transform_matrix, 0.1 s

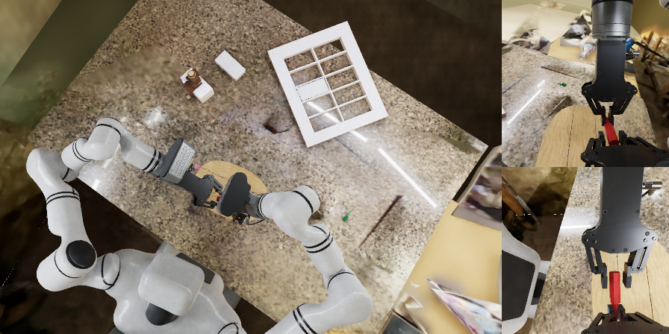R 273 -23 208, -20 33 -92, 98 11 -17, 9. L 271 23 221, -1 -81 -59, -98 -11 17, 27. Camera 292 -54 1163, 10 5 -99, 48 -88 1
right matrix: -0.045 0.978 -0.202 0.273 0.936 0.112 0.335 -0.023 0.350 -0.174 -0.920 0.208; gripper: 0.009
left matrix: 0.206 -0.978 -0.010 0.271 -0.575 -0.113 -0.810 0.023 0.791 0.173 -0.586 0.221; gripper: 0.027

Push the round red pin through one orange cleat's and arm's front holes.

right matrix: -0.044 0.978 -0.202 0.273 0.936 0.111 0.335 -0.023 0.350 -0.174 -0.920 0.208; gripper: 0.000
left matrix: 0.206 -0.978 -0.012 0.271 -0.576 -0.111 -0.810 0.023 0.791 0.174 -0.587 0.221; gripper: 0.024
